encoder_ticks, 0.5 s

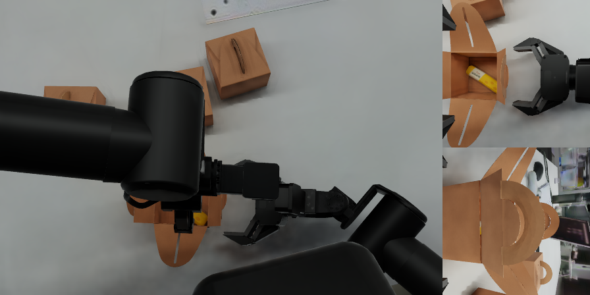R joints 21 -26 29 -105 2 -6 38, 224 26 48, 24 92 -31, 97 -25 0, 107. L joints -108 26 -108 -134 97 73 6, 241 73 198, 0 0 -100, -97 24 0, 90. Camera 148 39 1050, 17 -4 -98, -20 -98 0
2284,1748,2377,848,2070,1983,2483,107,823,2344,822,521,3156,2884,2117,90

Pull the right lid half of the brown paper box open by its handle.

2334,1688,2327,801,2030,1966,2495,107,734,2532,745,396,2893,2864,1863,90
